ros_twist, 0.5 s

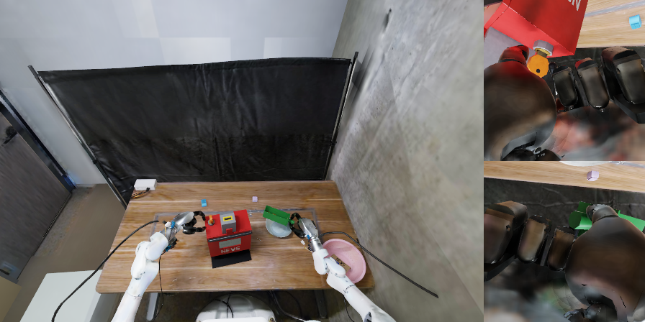R 582 -328 176, 62 59 -52, -78 40 -48, 17, tips 6 -144 241, 6 -170 240, 13 -140 144, 30 -147 140, 45 -146 122. L 511 138 315, 11 -70 -71, 99 15 0, 34, tips -41 137 239, -41 180 239, -17 145 148, 0 151 137, 18 158 128. Camera -85 -9 1340, 71 -4 -71, -5 -100 1

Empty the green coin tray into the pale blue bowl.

right_twist: {linear: {x: -0.033, y: 0.000, z: -0.084}, angular: {x: 0.18, y: 0.29, z: -0.62}}
right_gripper: {position: 0.000}
right_thumb: {thumb_x: 0.000, thumb_y: 0.000, thumb_z: 0.000}
right_index: {index_x: 0.000, index_y: 0.000, index_z: 0.000}
right_middle: {middle_x: 0.000, middle_y: 0.000, middle_z: 0.000}
right_ring: {ring_x: 0.000, ring_y: 0.000, ring_z: 0.000}
right_little: {little_x: 0.000, little_y: 0.000, little_z: 0.000}
left_twist: {linear: {x: 0.000, y: 0.000, z: 0.000}, angular: {x: 0.00, y: 0.00, z: 0.00}}
left_gripper: {position: 0.032}
left_thumb: {thumb_x: 0.000, thumb_y: 0.000, thumb_z: 0.000}
left_index: {index_x: 0.000, index_y: 0.000, index_z: 0.000}
left_middle: {middle_x: 0.000, middle_y: 0.000, middle_z: 0.000}
left_ring: {ring_x: 0.000, ring_y: 0.000, ring_z: 0.000}
left_little: {little_x: 0.000, little_y: 0.000, little_z: 0.000}
